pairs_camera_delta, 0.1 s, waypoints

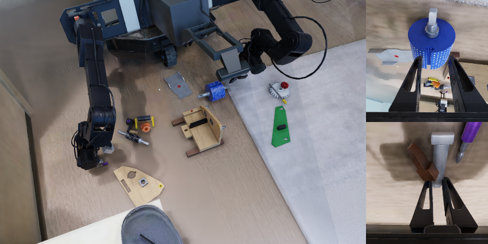R -384 175 1196, -16 59 79, 42 76 -49, 12. L 209 -195 1299, -36 53 77, 40 83 -39, 30. Camera 1129, 0 -52 -86

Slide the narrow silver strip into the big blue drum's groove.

R: position x=-5 y=+1 z=-11 rotation rx=+0.0 ry=+0.2 rz=+0.3 grip=-11 | L: position x=+0 y=+0 z=+0 rotation rx=+0.2 ry=+0.2 rz=+0.0 grip=+1
